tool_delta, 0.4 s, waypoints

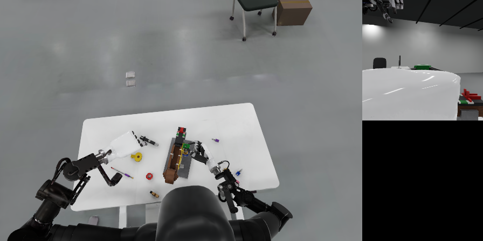R 17 941 389, -92 -32 20, 22 -2 97, 19, tips -57 134 183, -64 173 195, -55 135 143, -77 133 138, -98 136 136. L -187 778 318, 16 93 32, 92 -26 30, 46, tips 27 129 194, 33 190 203, 30 137 150, 52 135 148, 72 138 148. Camera 1229, -2 87 50, 100 2 0

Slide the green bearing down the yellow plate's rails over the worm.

R493498498499500502481t500500500 L500500500500500500504t500501500i500500500
